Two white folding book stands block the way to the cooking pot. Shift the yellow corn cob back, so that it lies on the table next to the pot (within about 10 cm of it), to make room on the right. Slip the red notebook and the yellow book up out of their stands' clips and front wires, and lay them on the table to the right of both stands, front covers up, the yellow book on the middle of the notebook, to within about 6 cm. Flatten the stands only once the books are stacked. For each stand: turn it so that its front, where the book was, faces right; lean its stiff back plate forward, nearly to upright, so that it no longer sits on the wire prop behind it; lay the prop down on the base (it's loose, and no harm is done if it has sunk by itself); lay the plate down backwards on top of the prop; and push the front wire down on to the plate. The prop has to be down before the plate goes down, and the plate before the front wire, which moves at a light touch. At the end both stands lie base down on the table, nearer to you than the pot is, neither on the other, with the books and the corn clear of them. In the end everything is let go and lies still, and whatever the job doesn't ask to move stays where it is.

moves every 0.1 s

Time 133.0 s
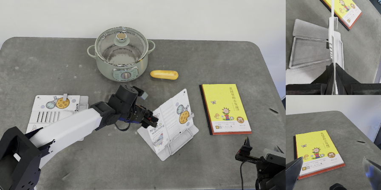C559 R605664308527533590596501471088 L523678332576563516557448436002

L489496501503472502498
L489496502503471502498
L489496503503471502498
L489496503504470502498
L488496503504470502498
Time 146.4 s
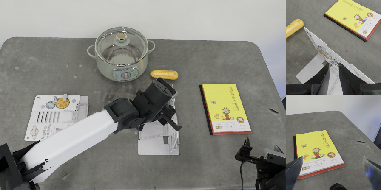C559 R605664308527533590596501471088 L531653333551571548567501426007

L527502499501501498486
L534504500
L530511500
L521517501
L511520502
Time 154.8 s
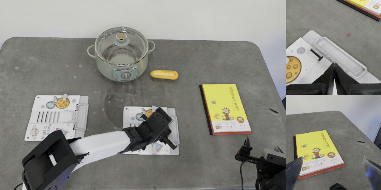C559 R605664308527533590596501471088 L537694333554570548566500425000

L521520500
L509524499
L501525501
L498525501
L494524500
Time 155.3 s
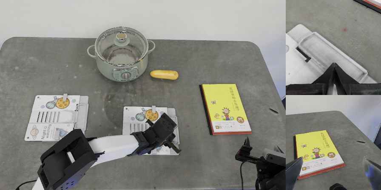C559 R605664308527533590596501471088 L540705332553570547567500426000

L491522500
L492516500
L492512499
L493512498
L494512497498500503500
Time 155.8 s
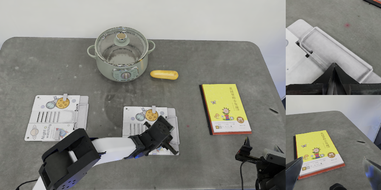C559 R605664308527533590596501471088 L539707332555567549567499426000

L493512497498500504500
L493512497498500504500
L493506497498500504500
L493499497498500504500
L493485497498500504500
L495473499499500503500
L498471501
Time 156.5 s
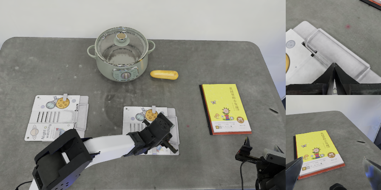C559 R605664308527533590596501471088 L537701332553570548567500426000

L499478500
L498492499
L499497499
hold
L500498500
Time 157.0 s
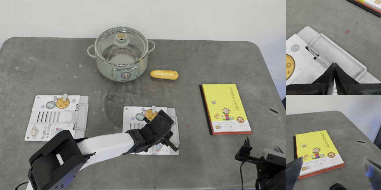C559 R605664308527533590596501471088 L537697332552571547567500426000

L500497500
L500497500
L500498500
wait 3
L500498500
hold
hold
L496496497500500500540
L491491493500500500540
L481482486500500500540
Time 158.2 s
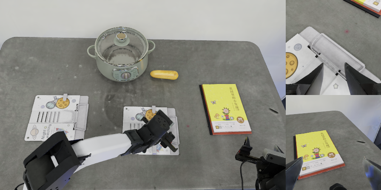C559 R605664308527533590596501471088 L534694330553570548567500426037

L473476480500500500540
L469471476500500500540
L467471475500500500528
L466472474499500501512
L465472475
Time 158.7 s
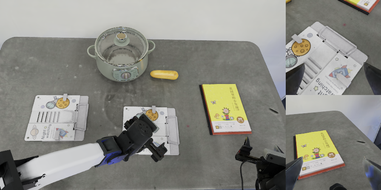C559 R605664308527533590596501471088 L519679319553569548567501425087

L467473475
L468475476
L475483482
L482489487
L491497493
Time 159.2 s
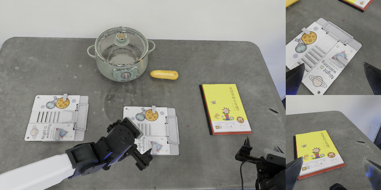C559 R605664308527533590596501471088 L508668310553570548566501425087

L496500497
L499502499
L499501500
hold
hold
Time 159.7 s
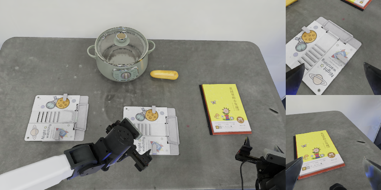C559 R605664308527533590596501471088 L508669310553570548566501425087

hold
hold
hold
hold
hold
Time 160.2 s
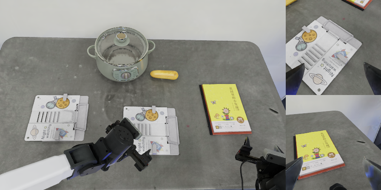C559 R605664308527533590596501471088 L507669310553570548567501426087

hold
hold
hold
hold
hold
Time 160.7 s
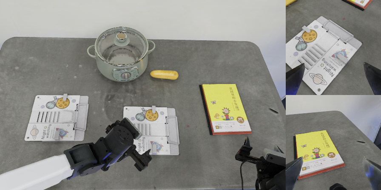C559 R605664308527533590596501471088 L507669310553570548567501426087

done
